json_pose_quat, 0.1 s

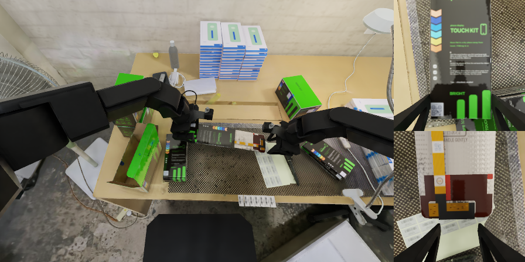R 480 -247 76, 8 36 -93, 98 -19 1, 49. L 524 29 106, -6 -41 -91, -99 17 -1, 78. Base. Camera 217 23 647, 50 -1 -87, 0 -100 1
{"right": {"position": [0.480, -0.247, 0.076], "rotation": [0.116, -0.756, -0.627, -0.147], "gripper": 0.049}, "left": {"position": [0.524, 0.029, 0.106], "rotation": [0.158, 0.630, -0.747, 0.138], "gripper": 0.078}, "base": [0.000, 0.000, 0.000]}

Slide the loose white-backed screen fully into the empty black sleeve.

{"right": {"position": [0.483, -0.240, 0.074], "rotation": [0.110, -0.757, -0.628, -0.144], "gripper": 0.050}, "left": {"rotation": [0.158, 0.630, -0.747, 0.139], "gripper": 0.060}}
